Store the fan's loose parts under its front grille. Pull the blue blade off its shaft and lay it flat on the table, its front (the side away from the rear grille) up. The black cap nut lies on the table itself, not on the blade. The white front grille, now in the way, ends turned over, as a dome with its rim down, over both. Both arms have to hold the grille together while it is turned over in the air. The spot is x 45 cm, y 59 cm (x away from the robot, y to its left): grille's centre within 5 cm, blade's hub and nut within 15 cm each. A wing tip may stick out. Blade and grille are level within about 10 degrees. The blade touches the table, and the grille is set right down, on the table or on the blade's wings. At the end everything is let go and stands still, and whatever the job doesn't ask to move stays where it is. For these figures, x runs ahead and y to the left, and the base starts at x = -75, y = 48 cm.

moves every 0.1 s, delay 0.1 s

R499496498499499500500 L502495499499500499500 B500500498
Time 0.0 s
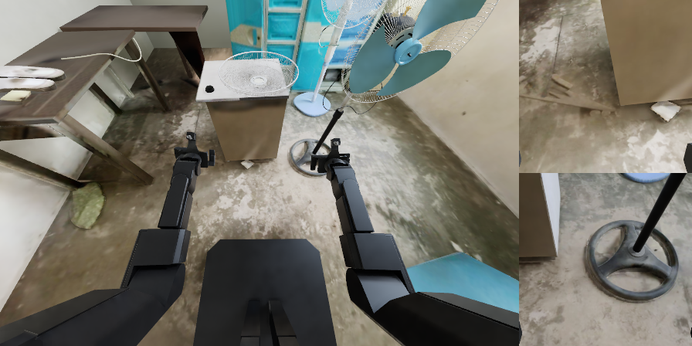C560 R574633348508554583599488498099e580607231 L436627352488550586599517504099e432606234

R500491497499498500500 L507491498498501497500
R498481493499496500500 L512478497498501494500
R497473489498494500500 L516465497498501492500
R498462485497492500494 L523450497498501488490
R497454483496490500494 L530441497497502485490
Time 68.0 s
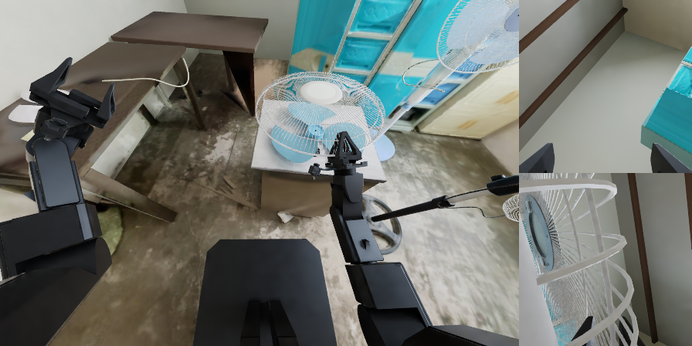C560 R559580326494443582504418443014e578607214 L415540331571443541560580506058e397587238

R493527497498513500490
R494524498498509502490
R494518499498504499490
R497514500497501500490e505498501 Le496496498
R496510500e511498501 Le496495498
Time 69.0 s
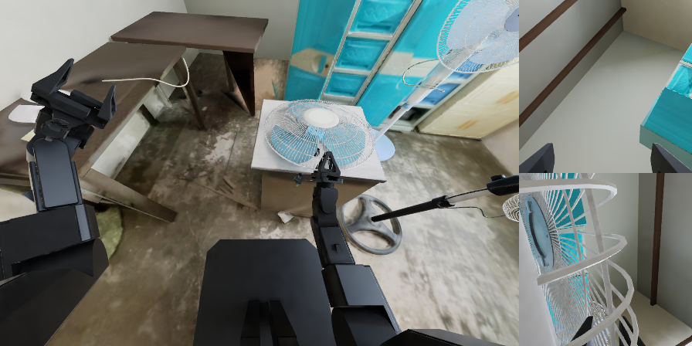C560 R559598326509451587496413451014e566609212 L415540332572443541560580506058e397586237

R494495499499498499514e512497499 L500498500
R494496499498497498507 L500498499
R495497497497498499513
R495501496496498500507
R495501495495498500515
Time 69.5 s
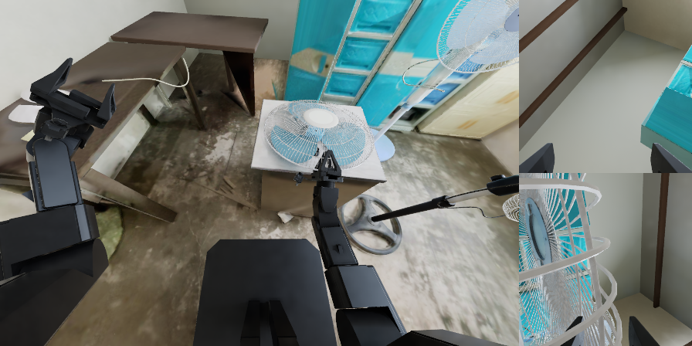C560 R558597326509454588496411454030e568609211 L415540332571443541560580506058e396586237

R495501496495498500510
R495500496496498500513
R495501496497498499508
R495506496498498499506
R495510497
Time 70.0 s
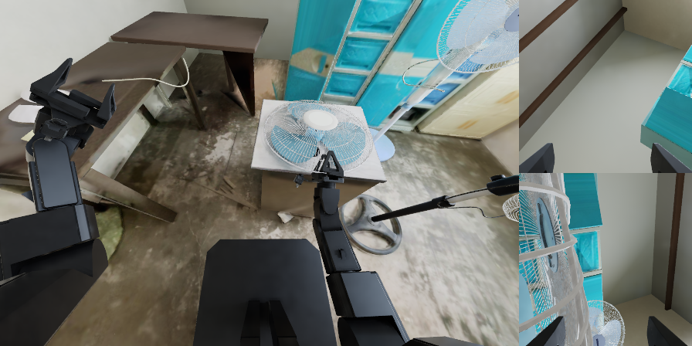C560 R558598326509458590497409458049e569608209 L415540331571443541560580506058e396586237

R495516498497499499500e509497501
R495520499496499499500e510498503
R495520499497497498500
R496519500498498499500
R496515501
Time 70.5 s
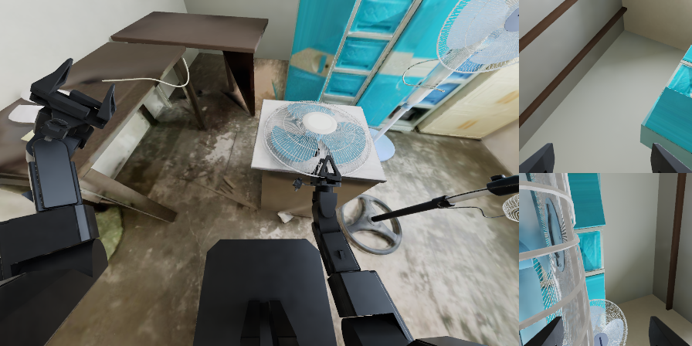C560 R558604324509459591497409459050e570608209 L415540331571443541560580506058e396586237

R496512502
R495509502
R495507502
R495504502
R495503502
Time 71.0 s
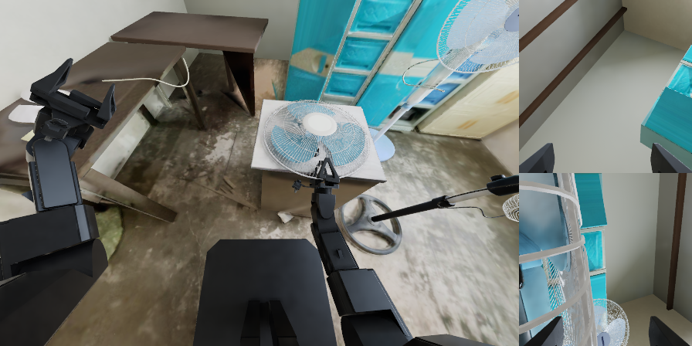C560 R558606324509459591497409459050e571608210 L415540331571443541560580506058e396586237

R495503502
R495503502
R497502501
R498501500
hold
hold
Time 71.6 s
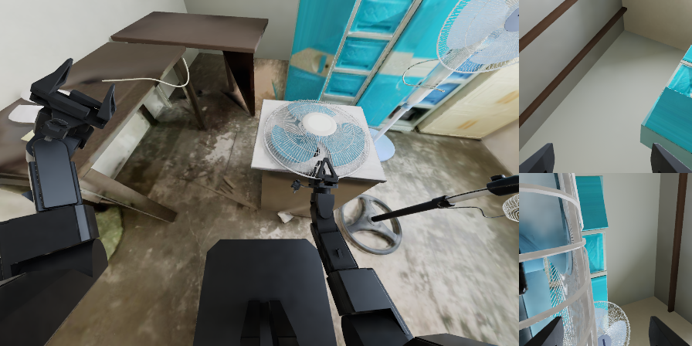C560 R557607325507460591497408460050e571608210 L415540331571443541560580506058e396586237

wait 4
R500501498
R500502496
R499505491
R499507486
R498513482
R498516479
R497516476497500500500
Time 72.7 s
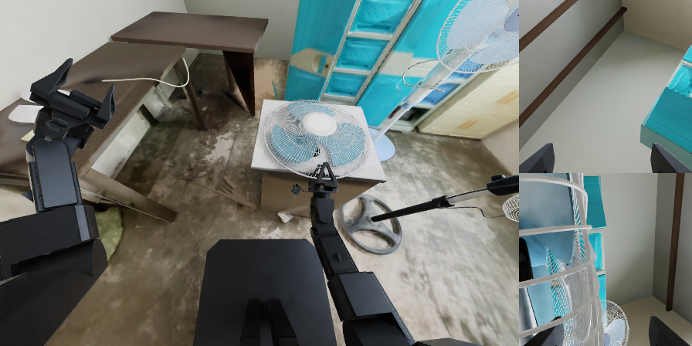C560 R557610320507459591497409459050e571608206 L415540331571443541560580506058e396586237

R496516472496500500500
R496512468495500501500
R496506466494500501500
R495492465493500501500
R495480465493500501500
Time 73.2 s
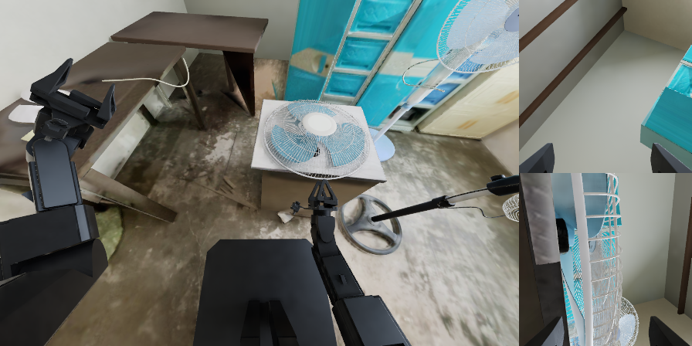C560 R556617306507471595496404471050e571604194 L415540331571443541560580506058e396586237

R496474472497500502500
R497477481499500502500
R498485492
R499489496
R499495497
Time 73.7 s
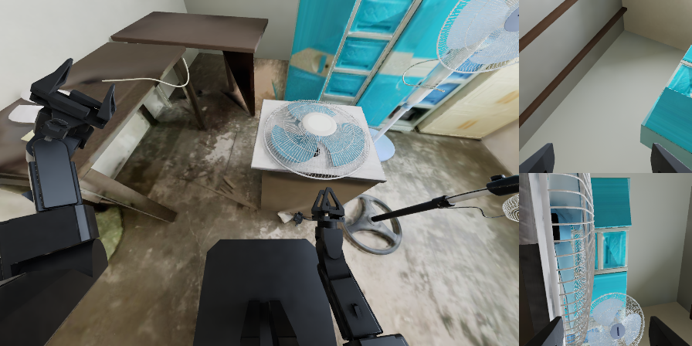C560 R555611298507475597497403475050e571600183 L415540331571443541560580506058e396586237

R500496497
R500496497
R500496497
R500497498
R500497499
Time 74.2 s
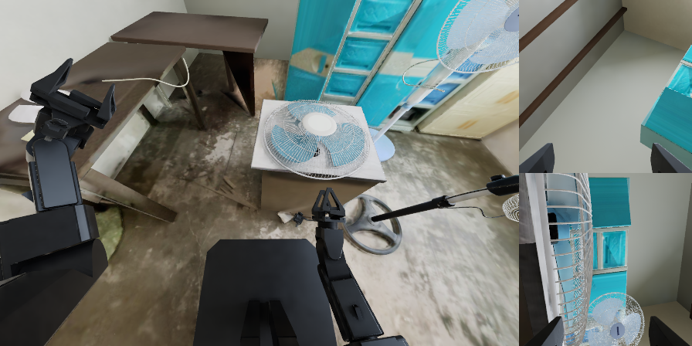C560 R556611298507475597497403475050e571599182 L415540331571443541560580506058e396586237

R499498499
hold
hold
hold
hold
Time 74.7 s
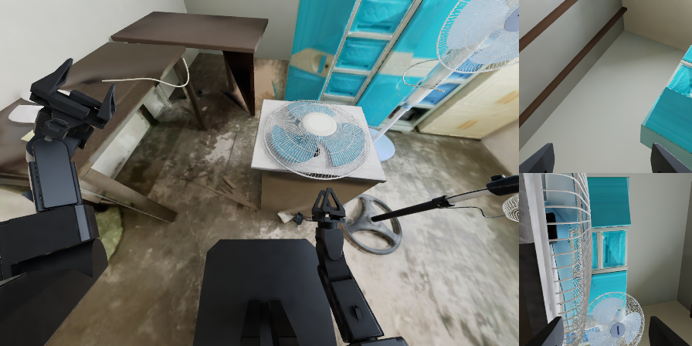C560 R555611298507475597498403475050e571599182 L415540331571443541560580506058e396586237

hold
hold
hold
hold
hold
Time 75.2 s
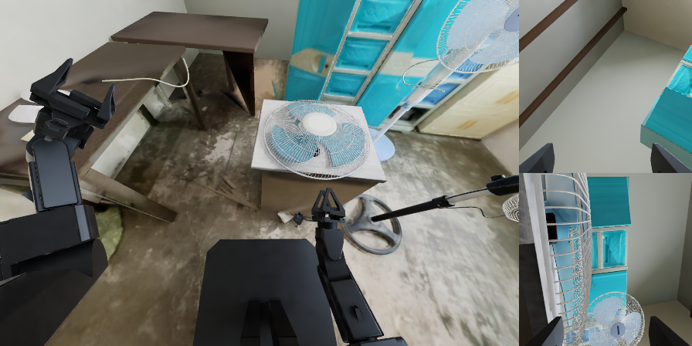C560 R555611298507475597498403475050e571599182 L415540331571443541560580506058e396586237

hold
hold
hold
hold
hold
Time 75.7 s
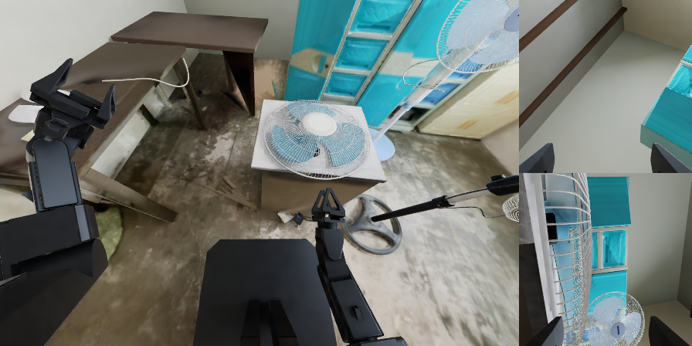C560 R555611298507475597498403475050e571599182 L415540331571443541560580506058e396586237

done
